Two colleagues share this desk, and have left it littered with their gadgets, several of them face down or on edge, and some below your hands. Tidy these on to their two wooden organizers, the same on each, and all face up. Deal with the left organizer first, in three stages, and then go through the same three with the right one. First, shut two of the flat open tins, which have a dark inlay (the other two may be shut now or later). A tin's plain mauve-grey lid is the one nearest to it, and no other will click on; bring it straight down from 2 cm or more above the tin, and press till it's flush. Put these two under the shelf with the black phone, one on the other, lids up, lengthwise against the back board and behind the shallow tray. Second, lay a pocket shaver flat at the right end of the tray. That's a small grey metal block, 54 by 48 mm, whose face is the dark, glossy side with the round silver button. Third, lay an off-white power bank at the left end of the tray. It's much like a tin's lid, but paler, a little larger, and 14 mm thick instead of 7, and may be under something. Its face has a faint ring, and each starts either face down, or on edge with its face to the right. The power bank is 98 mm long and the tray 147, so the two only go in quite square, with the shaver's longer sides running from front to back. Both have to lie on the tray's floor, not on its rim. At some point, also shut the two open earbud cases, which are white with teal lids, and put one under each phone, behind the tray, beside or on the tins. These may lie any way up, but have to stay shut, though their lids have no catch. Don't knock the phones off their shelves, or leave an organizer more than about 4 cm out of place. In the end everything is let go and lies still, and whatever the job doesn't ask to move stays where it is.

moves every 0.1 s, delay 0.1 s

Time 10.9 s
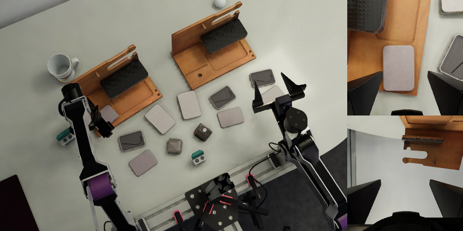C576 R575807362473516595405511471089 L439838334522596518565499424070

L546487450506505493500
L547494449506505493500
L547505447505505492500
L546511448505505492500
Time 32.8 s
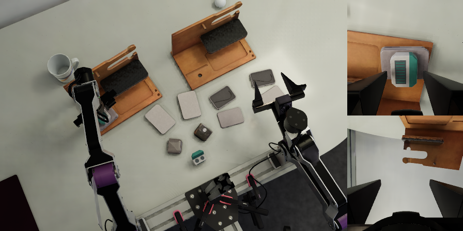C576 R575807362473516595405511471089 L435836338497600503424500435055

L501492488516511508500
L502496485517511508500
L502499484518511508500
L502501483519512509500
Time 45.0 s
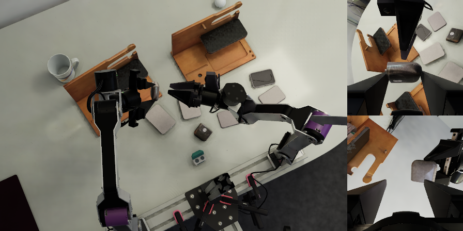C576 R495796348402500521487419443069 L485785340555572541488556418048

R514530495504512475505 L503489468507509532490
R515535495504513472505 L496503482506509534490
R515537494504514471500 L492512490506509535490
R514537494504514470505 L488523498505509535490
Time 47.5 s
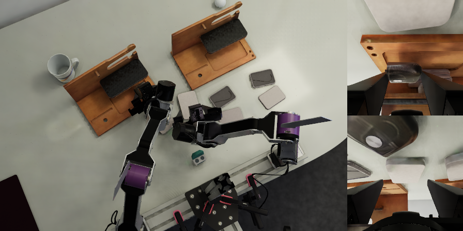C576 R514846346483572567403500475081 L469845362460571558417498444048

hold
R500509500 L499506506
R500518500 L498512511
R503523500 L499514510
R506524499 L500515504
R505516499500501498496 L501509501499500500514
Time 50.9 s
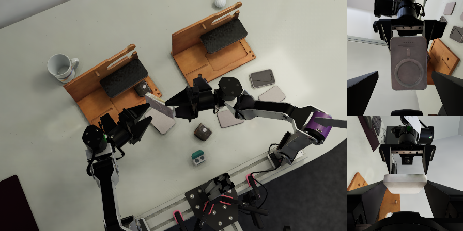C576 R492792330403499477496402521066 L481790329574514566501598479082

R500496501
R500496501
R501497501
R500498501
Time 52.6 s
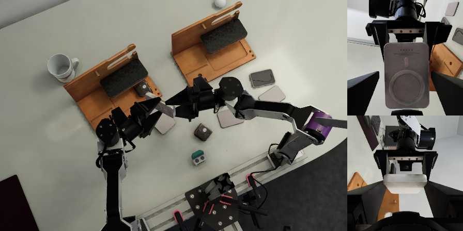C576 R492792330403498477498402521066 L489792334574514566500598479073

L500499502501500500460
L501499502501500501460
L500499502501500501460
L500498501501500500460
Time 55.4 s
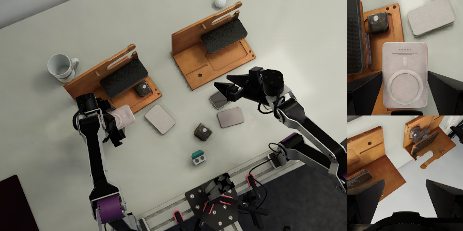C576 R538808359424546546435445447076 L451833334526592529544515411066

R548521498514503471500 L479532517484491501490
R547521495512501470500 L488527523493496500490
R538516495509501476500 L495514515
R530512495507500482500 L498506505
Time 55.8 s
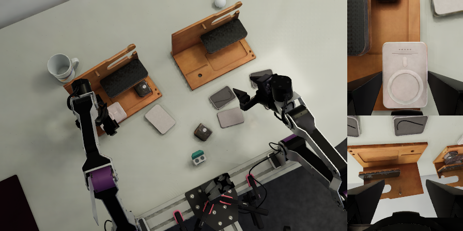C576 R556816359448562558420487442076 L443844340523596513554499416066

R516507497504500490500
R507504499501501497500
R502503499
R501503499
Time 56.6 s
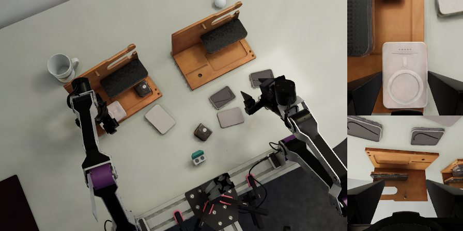C576 R562818358455565562419500442076 L443845340523597513554499416066

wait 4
L500504502
L500509504
L500511503
L500511501
L500507500499500500514
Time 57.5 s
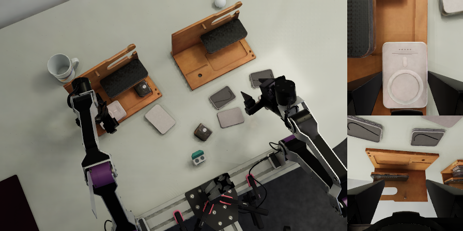C576 R562818358456565562419500442076 L443848341523597513555499416066

L500503499500500500512
L501502499500500500510
L501502499
L501488499500501500500
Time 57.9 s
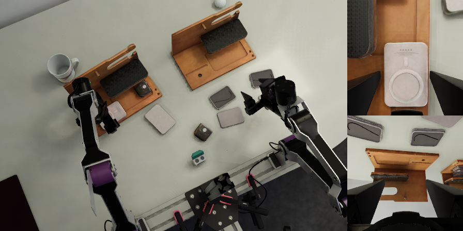C576 R562818358456565562419500442076 L442848342522597514555499416076

L501473498
L502452492503514504492
L503438486506527508492
L505438482507532511487
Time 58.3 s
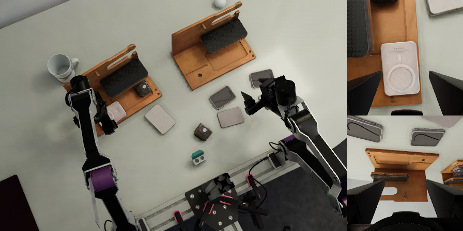C576 R562818358456565562419500442076 L443837338521597510543500410072

L505444482508534511491
L505460483508536511494
L502472486508535511500
L501485488506535511500
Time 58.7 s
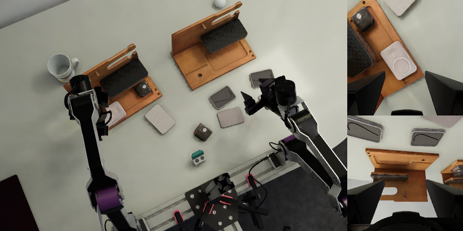C576 R562818358456565562419500442076 L444818331511598514493514401061

L501495488505535511500
L500501489506535511500
L500502489506535511500
L499507490506534511500
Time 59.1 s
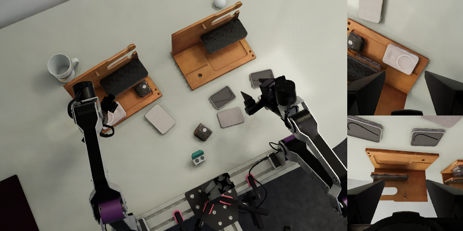C576 R562818358456565562419500442076 L444816327503598518443517420060

L498513492506534511500
L496527495505535511500
L495539497505535512500
L494553499504533511500
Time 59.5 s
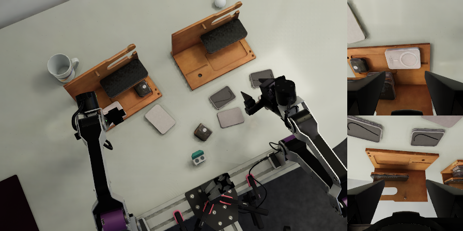C576 R562818358456565562419500442076 L442821327498596529408510462060

L493563500503532510500
L495558501500521506500
L499549501498511502500
L501527501499505500500
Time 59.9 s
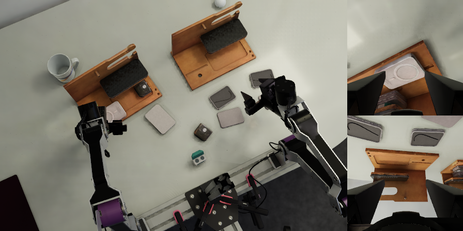C576 R562818358456565562419500442076 L439841329496594535400497498060

L501512499
L501503499
hold
hold
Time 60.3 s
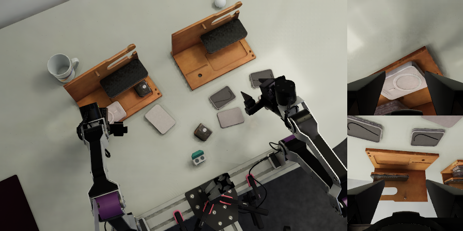C576 R562818358456565562419500442076 L439846329497594534400497500060

hold
hold
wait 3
R505499501495507500500 L500508503
R509497501491515501500 L499516507500499500500
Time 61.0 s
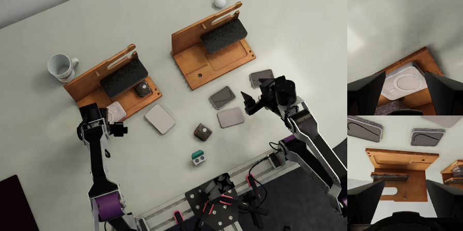C576 R563818358457566561418499443076 L439846330498594535400497500060

R514494503486523503500 L501515511
R516494503483527503500 L503509513
R519497504481530502500 L504501518
R518500503480530503500 L506499519
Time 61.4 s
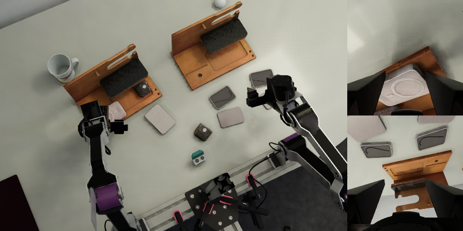C576 R570818358474577558404486476076 L439850333498594534400498500060

R518504503480531503500 L507500518
R520506504479532502500 L507500518500501500500
R521509504479531502500 L510500517
R521511505479532502500 L512499516
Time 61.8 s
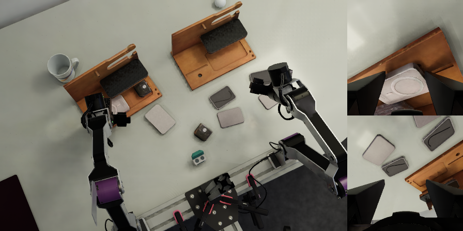C576 R577820357491591541405480523076 L442850340499594535400498501060

R520522504479532503500 L515499515
R520531503479532503500 L516499514
R521546501478531503500 L516500513
R520555501479530503500 L515499512
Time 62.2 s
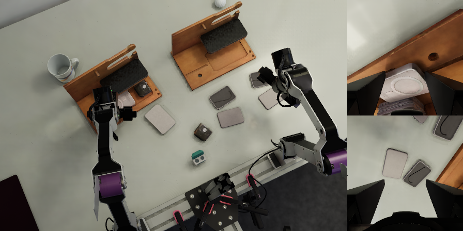C576 R584829358499599517426488566076 L447850345499594534400499501060

R514552501485520501500 L512499509
R508545497490510500500 L510499508
R503525497496504500500 L508499507
R501510498 L508499507
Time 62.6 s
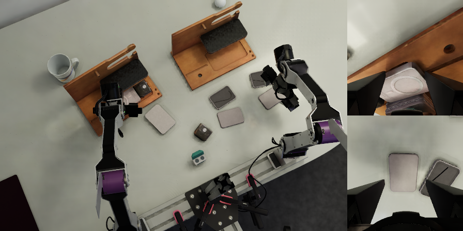C576 R589846358499600500443499582076 L451850347499594534400499501060

R500502500 L505500504
L503499503
L502498503
L502498503
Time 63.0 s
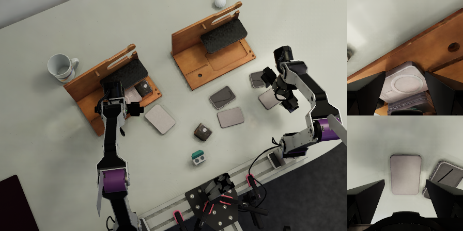C576 R589847358499600499443500582076 L452850348498594534400498501060

L502498503
L502498503
L502499503
L502499503
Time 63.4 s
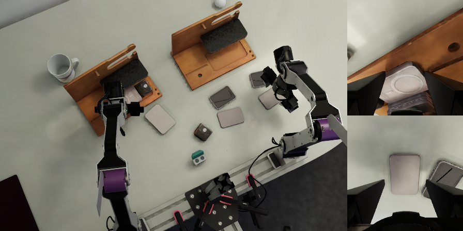C576 R589847358499600500444500583076 L452850348498594533400498500060

L502499502
L501499502
L501499502
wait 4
R500508500 L500499494
R500516499 L500499487
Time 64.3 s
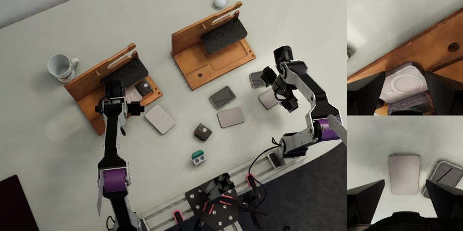C576 R589847359499600500444499583076 L452850348498594534400497500060

R500519497 L500493482
R500518496 L499487480
R500511498498500500495 L497471478
R500506498498500500495 L495457475498498501500
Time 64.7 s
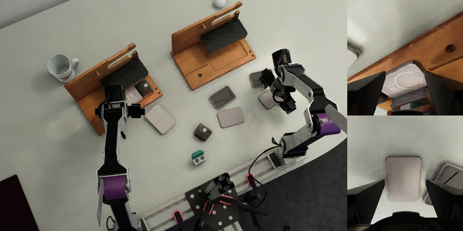C576 R589853359499600501444498583075 L454846345499593536400498501060

R500503499499500500460 L490445473503497502508
R500503499499500500460 L485440471506495502508
R498503502500500501460 L480445464509493502512
R498503502501500501460 L477452459510492502508
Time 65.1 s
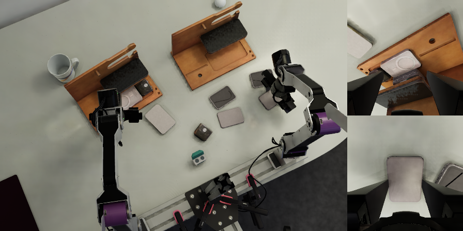C576 R589853358500600499444500583059 L452825337497591542400498498068

R498489502501500501460 L476468451510491502500
R498476502 L476479450510490502500
R494471509500507501490 L476492447510490502500
R490473521502514501490 L476498448512490503500
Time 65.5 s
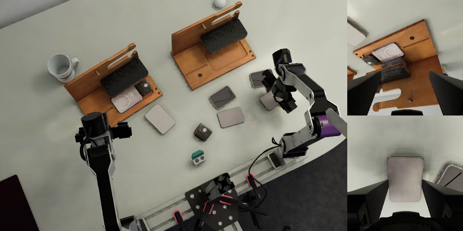C576 R589849357500600498446502584059 L443811322490582556401497486074

R483482533502520501490 L478507451510491502500
R479490540501525500490 L481512456508492502500
R482500540500515500490 L485514466505493501500
R488506536499505500490 L490515474503494500500
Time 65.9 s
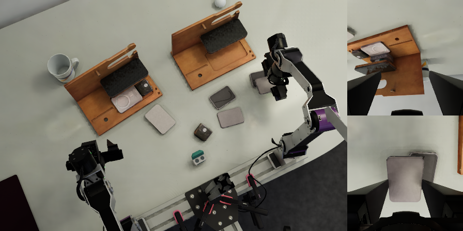C576 R583843369498600502474498597059 L436811307482572567403497477074

R495506520 L494511485500496500500
R497503508 L497508491498498500500
R499500502 L498506494
R499499501 L499507494497498499500
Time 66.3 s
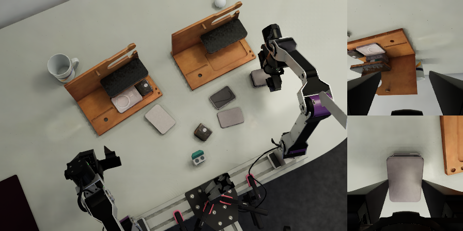C576 R581845376499600500477500597059 L434812303480569569403498474074

R499498501 L499507494497498499500
R499498501 L499507495497499499500
L499506496
L499504497
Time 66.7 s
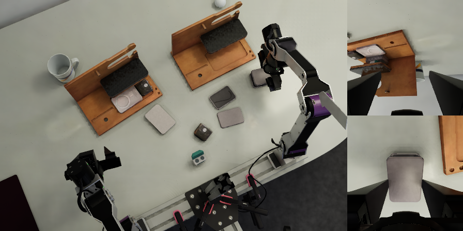C576 R581845376499600500477499597059 L434813302480570568404498474074

L500502498
hold
hold
hold
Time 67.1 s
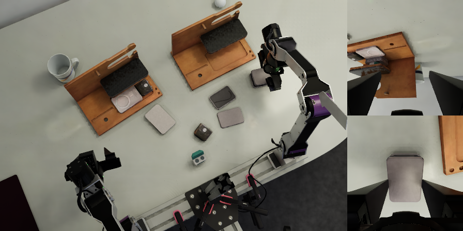C576 R581845376499600500477500597059 L434814302480571568404498473074

R500508500
R500515500
R500518500
R500519497
R500517497
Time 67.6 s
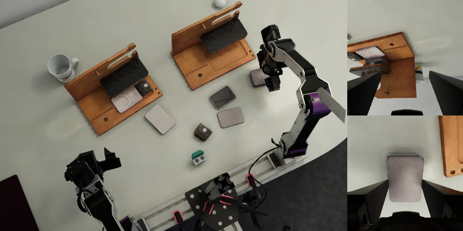C576 R581848377498600501477498597059 L434814302480571568404498473074

R500515497
R501509497
R501507497
R501505497
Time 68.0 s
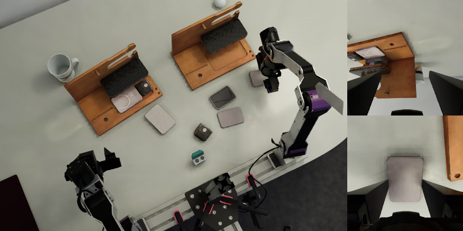C576 R581851377498600502477498597059 L434814302480571568404498473074

R501504497
R501504497
R501504497
R501504497
R501504497
R500490498
R500476499
R489464502501498500490
R477458509504496501490
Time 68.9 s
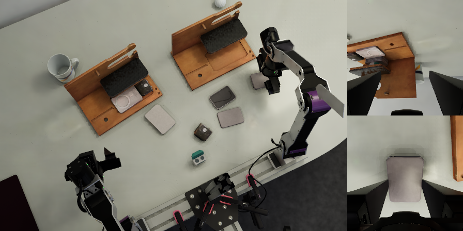C576 R581848375499600497477503597059 L434814302480571568404498473074

R458460506504491501490
R444463503503488501490
R433475502502485501490
R429485502501485501490
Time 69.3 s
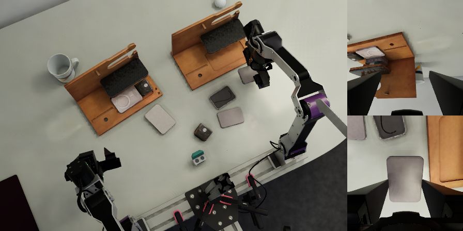C576 R565835376499600500466500594059 L434814302480571568404498473074

R428498499500485500490
R428505498500485500490
R434515502500486500490
R440523506500489500490
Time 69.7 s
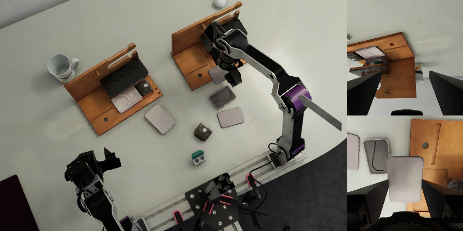C576 R538834376498600500448499585059 L434814302480571568404498473074

R456521513500494500490
R468515518
R484506513
R494500507
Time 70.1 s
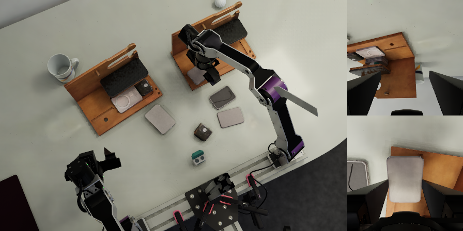C576 R523842379499600499441500581059 L434814302480571568404498473074

R499497502
R499496502
R500495502
R500495502
R499497501
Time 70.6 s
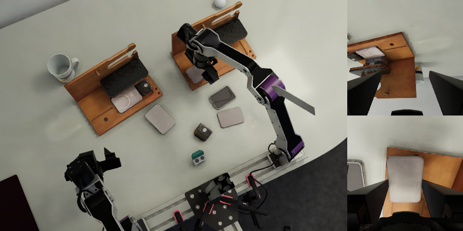C576 R522843380499600499441500581059 L434814302480571568404498473074

R499498501
hold
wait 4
R501509500
R502517501
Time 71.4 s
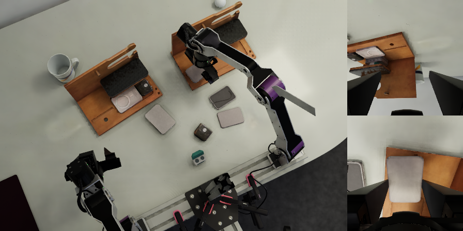C576 R522842381498600500441499581059 L434814302480571568404498473074

R502520500
R503517499
R503512499499499499514
R502507500499499499512
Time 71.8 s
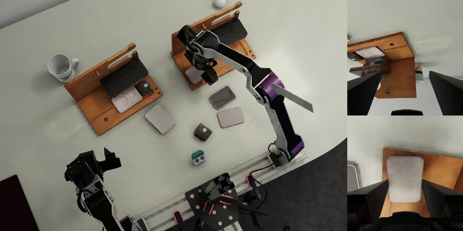C576 R521847381498600500441498581060 L434814302480571568404498473074

R501504501500500500510
R501504500
R501490500
R502477499499499499500
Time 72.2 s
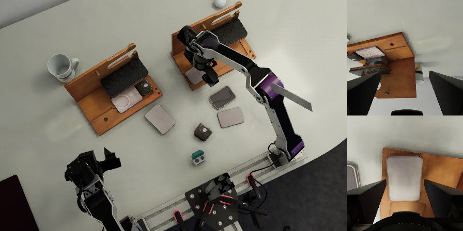C576 R522847381498600500442499581070 L434814302480571568404498473074

R506463492498489499500
R508454486499479501500
R513451476498471500500
R516451470497467499500
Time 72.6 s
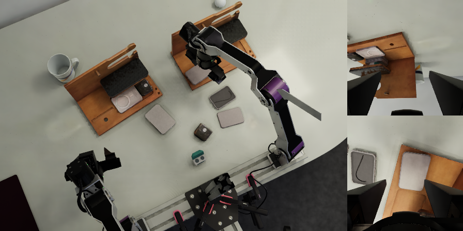C576 R526835376501600496426504567070 L434814302480571568404498473074

R516457469496465499505
R515464470496465499505
R515474472496465499500
R515482473496465498500
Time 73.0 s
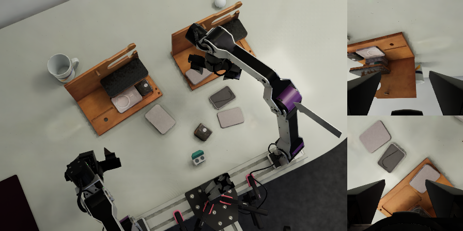C576 R532819366506600492403508523074 L434814302480571568404498473074

R515490475496465498500
R514495477496465497500
R514498478496465497500
R514500478496464497500
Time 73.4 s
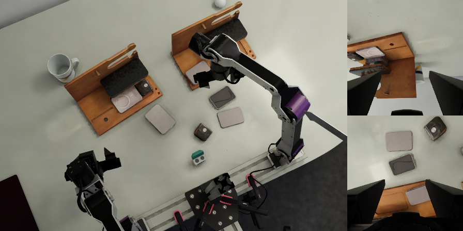C576 R538815357513599491404510472074 L434814302480571568404498473074

R515500478496465497500
R515500477496465497500
R514504478496464497500
R514508480496464497500
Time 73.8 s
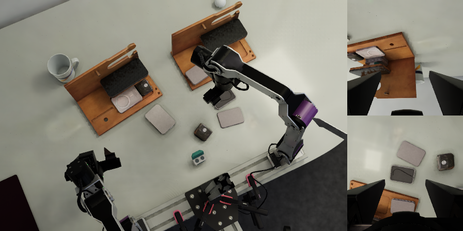C576 R543815350520598494431510428074 L434814302480571568404498473074

R512517483496465498500
R511524485496465498500
R510534487496465497500
R510541488496464497500
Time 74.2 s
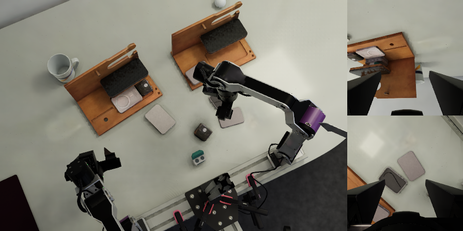C576 R546822344524597500476506403074 L434814302480571568404498473074

R510547490496466497500
R510550491497468496500
R508545493498480497500
R507539494498490497500
